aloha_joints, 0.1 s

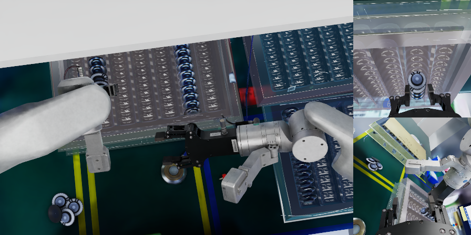R joints 20 50 -53 -110 -3 -25 28, 296 50 194, 5 97 -24, 68 14 72, 53. L joints -94 42 121 -103 37 -12 -51, 455 187 102, 37 2 -93, -3 100 0, 32. Camera 170 49 1021, 22 -3 -98, -12 -99 0
[-1.637, 0.729, 2.120, -1.794, 0.653, -0.213, -0.898, 0.45, 0.344, 0.867, -0.929, -1.911, -0.060, -0.429, 0.493, 0.75]

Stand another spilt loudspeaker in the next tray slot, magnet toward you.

[-1.652, 0.721, 2.109, -1.769, 0.625, -0.250, -0.901, 0.46, 0.344, 0.867, -0.929, -1.911, -0.060, -0.429, 0.493, 0.75]
